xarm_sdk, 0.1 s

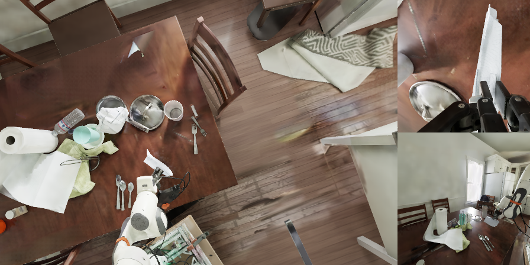R 389 -320 156, 36 -30 -88, -26 87 -41, 9. Camera 380 -548 1429, 4 -3 -100, -56 -83 0
arm.set_servo_cartesian([388.9, -320.3, 156.3, -155.1, 13.8, -156.9])
arm.set_gripper_position(87)

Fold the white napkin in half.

arm.set_servo_cartesian([390.7, -324.9, 149.4, -155.1, 13.8, -156.8])
arm.set_gripper_position(0)
